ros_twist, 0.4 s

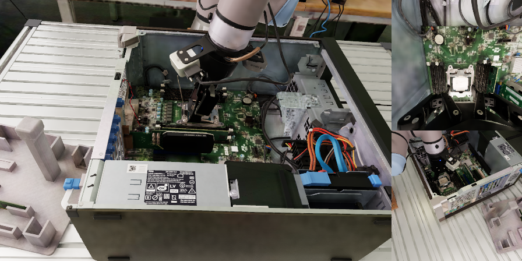R 327 -62 40, 2 -26 -96, 100 0 2, 60. Camera 810 -105 492, -67 7 -73, 2 100 8

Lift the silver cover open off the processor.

twist: {linear: {x: 0.000, y: 0.000, z: 0.000}, angular: {x: 0.00, y: 0.05, z: 0.00}}
gripper: {position: 0.049}
